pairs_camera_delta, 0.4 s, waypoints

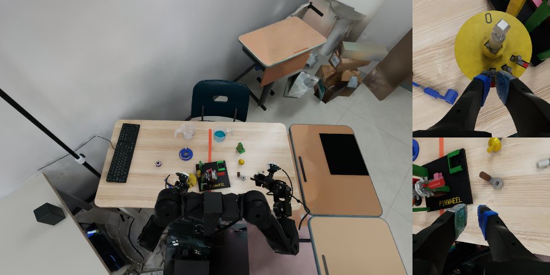R 259 202 1110, -33 -13 94, 91 24 35, 10. L -116 265 1206, 25 -9 96, 91 37 -20, 6. Camera 1268, 2 -50 -87

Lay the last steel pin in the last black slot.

R: grip=-1 | L: position x=+1 y=-2 z=+2 rotation rx=-0.1 ry=-0.1 rz=+0.1 grip=-6
